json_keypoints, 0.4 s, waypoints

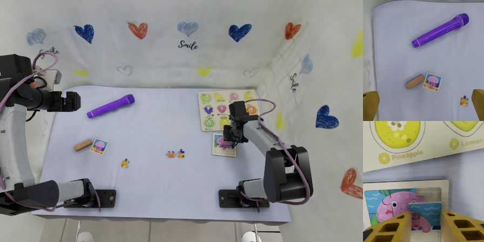R 257 -284 42, 21 -3 -98, -11 -99 0, 28. L 268 352 308, 47 0 -89, 1 -100 1, 94. Camera -114 -46 907, 46 -1 -89, 0 -100 1
{"right": {"points": [231.8, -280.6, 158.8, 259.9, -260.0, 41.5, 254.9, -307.4, 41.7]}, "left": {"points": [211.9, 352.7, 414.1, 268.2, 295.0, 308.4, 267.3, 409.3, 307.3]}}

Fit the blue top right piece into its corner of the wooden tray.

{"right": {"points": [234.1, -281.8, 152.2, 262.1, -264.4, 34.9, 257.6, -306.8, 35.3]}, "left": {"points": [211.8, 352.8, 414.1, 268.1, 295.0, 308.4, 267.2, 409.4, 307.3]}}
